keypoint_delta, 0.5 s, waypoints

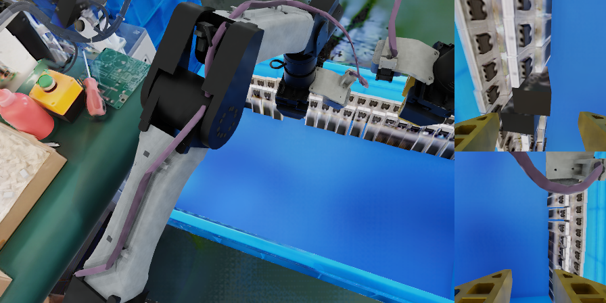R 214 489 316, -29 94 20, 37 -8 93, 30. L 64 633 444, 4 99 16, -35 16 -92, 60. Camera 745, -13 88 45, 99 14 0

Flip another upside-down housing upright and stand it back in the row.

R500500500498500496502499504 L501522501506499502503500494
